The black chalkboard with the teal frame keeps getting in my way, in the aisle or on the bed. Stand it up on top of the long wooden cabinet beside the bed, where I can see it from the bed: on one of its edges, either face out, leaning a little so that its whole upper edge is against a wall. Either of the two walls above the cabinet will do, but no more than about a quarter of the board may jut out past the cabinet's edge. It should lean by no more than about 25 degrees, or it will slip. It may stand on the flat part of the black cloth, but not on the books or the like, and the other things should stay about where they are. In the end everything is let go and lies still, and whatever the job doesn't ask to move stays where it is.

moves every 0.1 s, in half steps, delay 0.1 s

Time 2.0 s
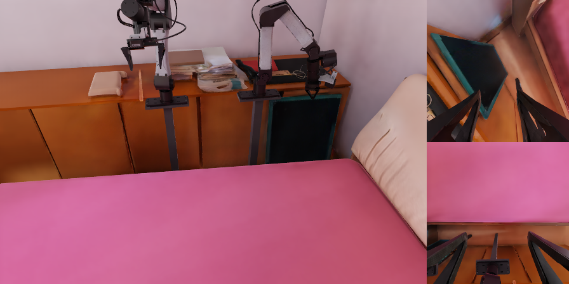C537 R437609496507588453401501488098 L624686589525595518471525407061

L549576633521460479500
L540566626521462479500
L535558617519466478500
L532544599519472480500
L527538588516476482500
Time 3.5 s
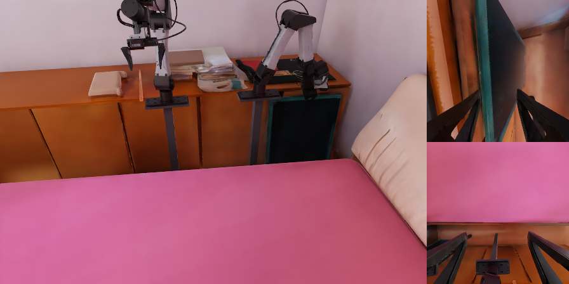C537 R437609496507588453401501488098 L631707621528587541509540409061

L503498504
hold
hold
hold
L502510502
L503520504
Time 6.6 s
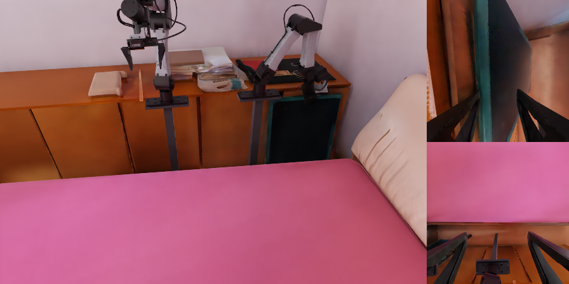C537 R437609496507588453401501488098 L634713625529583547512546412061

L486522438487500506500
L486516420487502506500
L488510408485502506500
L489508400489502507500
L489504398493502505500
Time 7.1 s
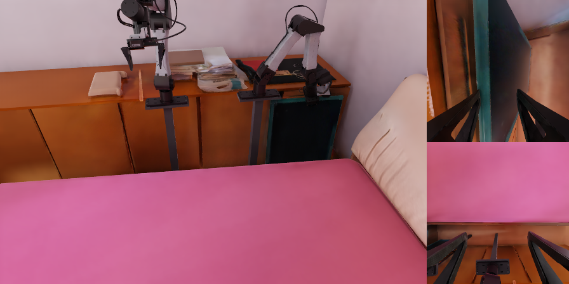C537 R437609496507588453401501488098 L635713616528582550511549414061

L490502406499500506500
L490500418501496504500
L487494442509492505500
L485488462520490505500
L481482490528490506500
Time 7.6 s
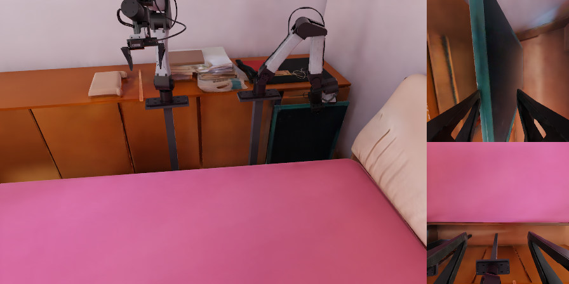C537 R437609496507588453401501488098 L637711599530580552507552415061

L477478505529490506500
L476480513526490505500
L478484513520492505500
L480488516516494504500
L482492514512494504500
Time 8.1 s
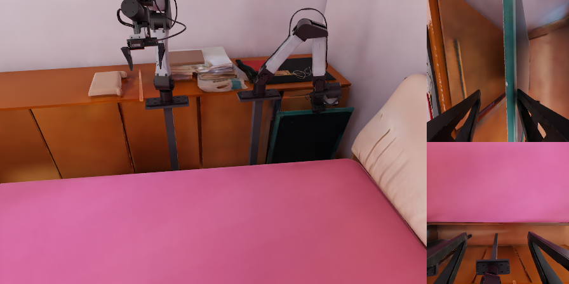C537 R437609496507588453401501488098 L636709598528574561508562422061

L483496510509496505500
L485496508507496505500
L485498508506496503500
L489498507506496503500
L489500505
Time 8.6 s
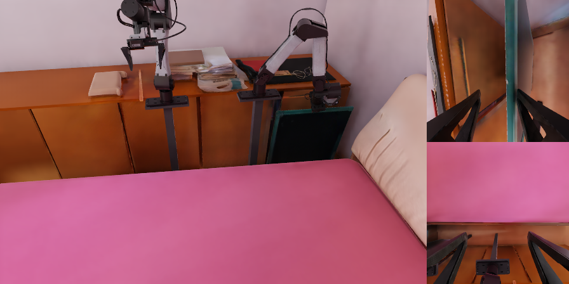C537 R437609496507588453401501488098 L635708599527572564509564424061

L492502503
L496502499
hold
hold
hold
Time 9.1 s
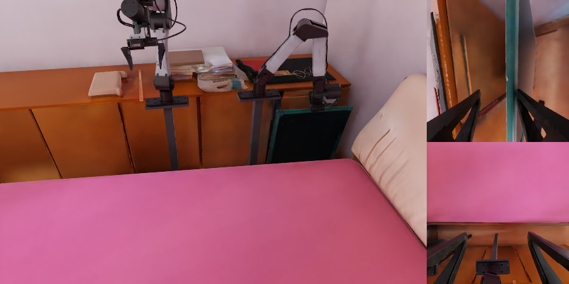C537 R437609496507588453401501488098 L634708600525572565509565425061

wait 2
L502514498486502498500
L502526498474502497500
L501540494460502497500
L501546494450502496500
L504546499442504493495
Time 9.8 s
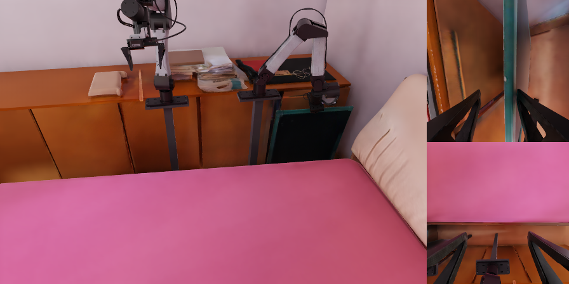C537 R437609496507588453401501488098 L633712601524579556510555417061

L508546503437506490495
L508540515435508490489
L513532524437510488492
L513522522441512486486
L514516518447516485490
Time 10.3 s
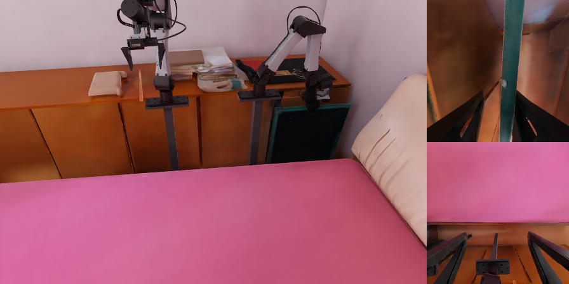C537 R437609496507588453401501488098 L631720609524593527518523404044

L517506506455518486482
L524500501464518485487
L525494491474516486493
L520494484483514490500
L515496480487512492500
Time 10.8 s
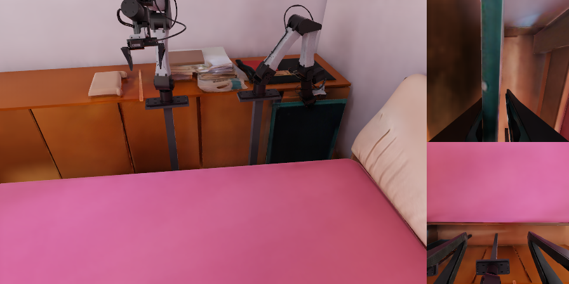C537 R437609496507588453401501488098 L631721612528596510516505401027

L514496484491510493500
L514494488493510493500
L513494490493508493500
L513496492495506493500
L511496495497504494500
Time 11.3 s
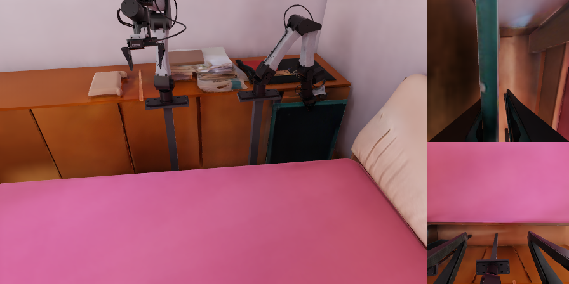C537 R437609496507588453401501488098 L632721610529596505513501401027

L510496501
L508496503
L505496505
L503498504
L501498504
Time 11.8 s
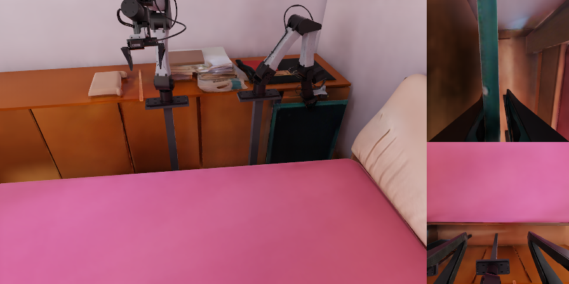C537 R437609496507588453401501488098 L633721610531595504511500401027

hold
hold
hold
hold
L498500502500500500473
L498500500500500500474
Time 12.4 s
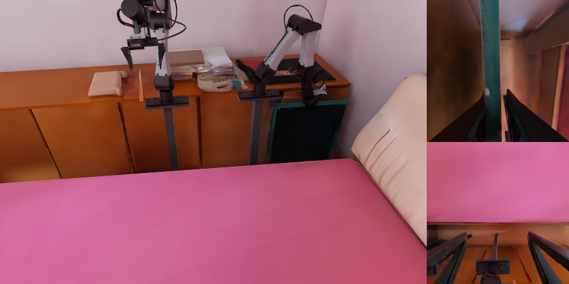C537 R437609496507588453401501488098 L633720611531595504512501401014

L500500498500500500488
L499500496498500500488
L501500496498500500488
R518506498498494498472
R539510497495488493472
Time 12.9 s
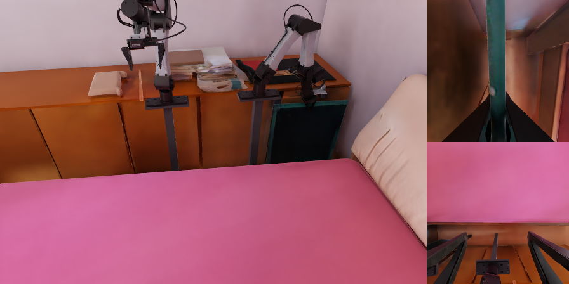C537 R437609496507588453401501488085 L633720611531595505511501401013

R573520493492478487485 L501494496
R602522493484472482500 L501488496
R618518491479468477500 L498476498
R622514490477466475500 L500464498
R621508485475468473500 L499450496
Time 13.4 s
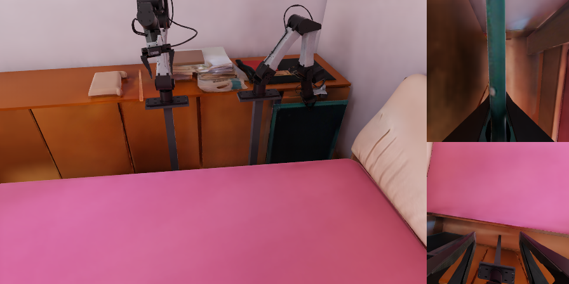C537 R455617497522586453405508469071 L632720611531595504511501401013

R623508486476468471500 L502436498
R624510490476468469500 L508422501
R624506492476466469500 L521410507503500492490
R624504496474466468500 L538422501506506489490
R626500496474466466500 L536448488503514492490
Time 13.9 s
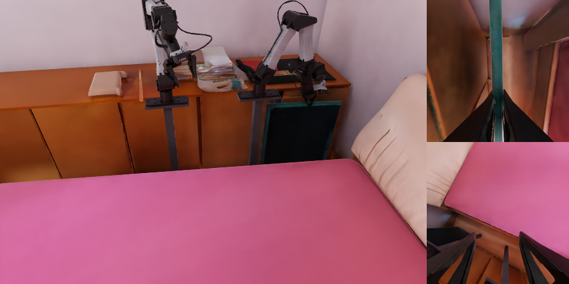C537 R478625497544577454417517447071 L634708610533594504511500401010

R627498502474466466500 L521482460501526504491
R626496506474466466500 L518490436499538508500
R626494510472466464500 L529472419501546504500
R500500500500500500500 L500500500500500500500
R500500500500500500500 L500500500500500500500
